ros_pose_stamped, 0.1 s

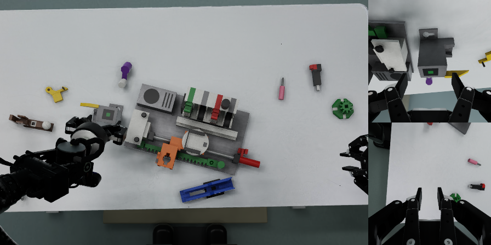R 310 -362 183, 21 26 -94, 95 15 26, 31. L 430 230 107, 50 -11 -86, 23 97 0, 74. Camera 186 27 1243, 21 0 -98, -1 -100 0
right_pose: {position: {x: 0.3097, y: -0.3622, z: 0.1832}, orientation: {x: 0.630, y: 0.758, z: 0.170, w: 0.000}}
right_gripper: {position: 0.0308}
left_pose: {position: {x: 0.4301, y: 0.2298, z: 0.1068}, orientation: {x: 0.112, y: 0.958, z: -0.029, w: 0.262}}
left_gripper: {position: 0.0741}

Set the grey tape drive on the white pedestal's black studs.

right_pose: {position: {x: 0.3109, y: -0.3622, z: 0.1846}, orientation: {x: 0.630, y: 0.758, z: 0.170, w: 0.001}}
right_gripper: {position: 0.0313}
left_pose: {position: {x: 0.4391, y: 0.2344, z: 0.0873}, orientation: {x: 0.085, y: 0.962, z: -0.021, w: 0.258}}
left_gripper: {position: 0.0755}
